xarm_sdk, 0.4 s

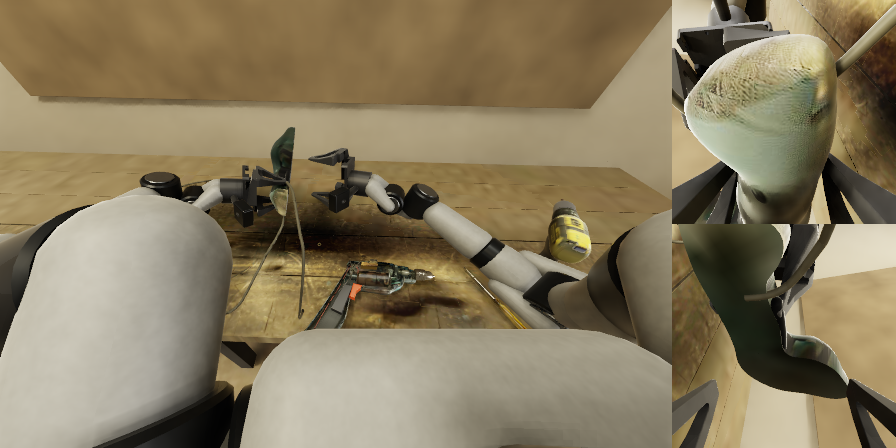R 515 108 230, 31 95 -7, 18 2 98, 89. L 492 187 203, 28 -93 -23, -15 19 -97, 55. Base. Camera 62 61 535, 69 -1 -72, 0 -100 1
right.set_servo_cartesian([514.8, 107.9, 230.4, 94.2, -9.2, 161.0])
right.set_gripper_position(840)
left.set_servo_cartesian([491.8, 186.6, 203.4, -103.4, -4.8, -161.9])
left.set_gripper_position(522)
base.move(0.0, 0.0, 0.0)

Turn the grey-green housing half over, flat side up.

right.set_servo_cartesian([514.2, 107.9, 228.9, 94.2, -9.2, 161.0])
right.set_gripper_position(839)
left.set_servo_cartesian([494.7, 174.9, 211.6, -98.5, -7.6, -161.1])
left.set_gripper_position(131)
base.move(-0.1, -0.1, 0.0)
